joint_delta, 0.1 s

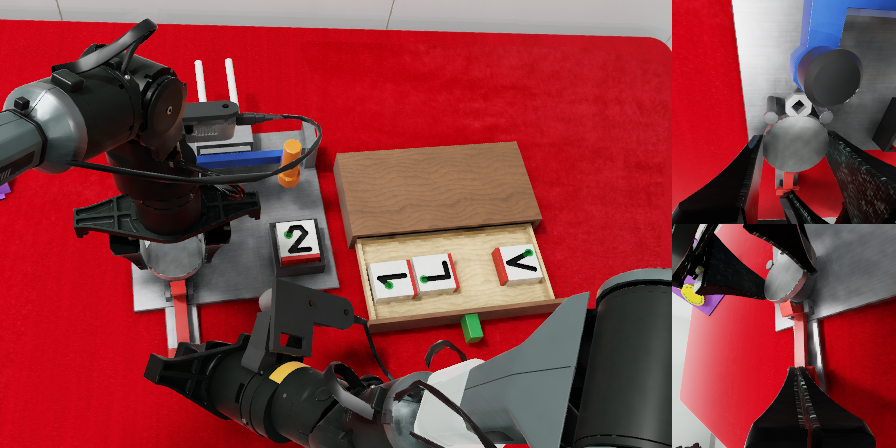R joints 65 112 -34 23 -34 47, 220 34 34, 54 56 -63, 2 -76 -65, 0. L joints -36 122 -89 -8 63 -37, 324 46 44, -7 1 -100, 8 -100 -1, 55. Camera 4 4 690, 46 -17 -87, -11 -99 13

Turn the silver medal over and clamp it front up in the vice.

L495471508491522494486
